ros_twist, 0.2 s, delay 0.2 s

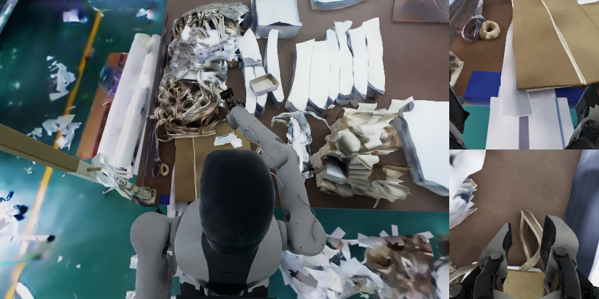R 688 -29 41, 71 4 -70, 34 -89 30, 33. L 99 264 71, 99 0 -17, 0 -100 1, 121. Camera 22 9 1166, 33 2 -94, 3 -100 -1

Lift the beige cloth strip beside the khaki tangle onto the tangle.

right_twist: {linear: {x: -0.002, y: -0.001, z: -0.021}, angular: {x: 0.00, y: 0.00, z: 0.00}}
right_gripper: {position: 0.032}
left_twist: {linear: {x: 0.000, y: 0.000, z: 0.000}, angular: {x: 0.00, y: 0.00, z: 0.00}}
left_gripper: {position: 0.121}
